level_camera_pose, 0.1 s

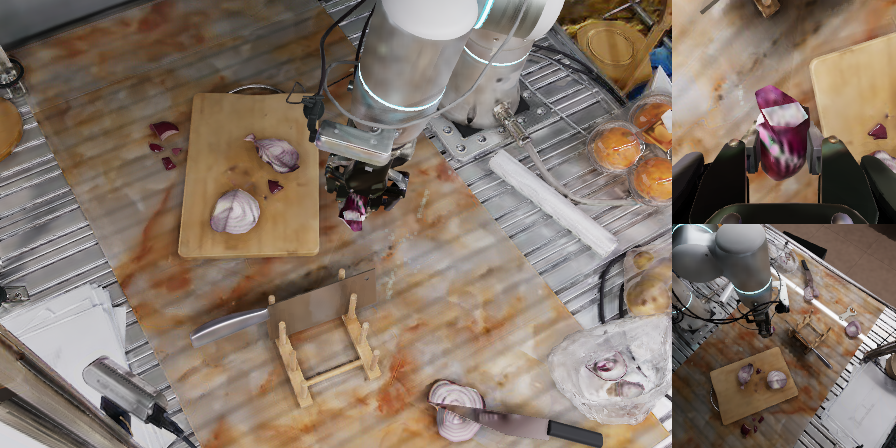R 64 878 482, -12 99 1, -97 -12 23, 33. Camera 999, 4 89 46, 100 -4 0
R516720370488599501403488523033

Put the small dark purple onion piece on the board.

R499728376483598506407482533015
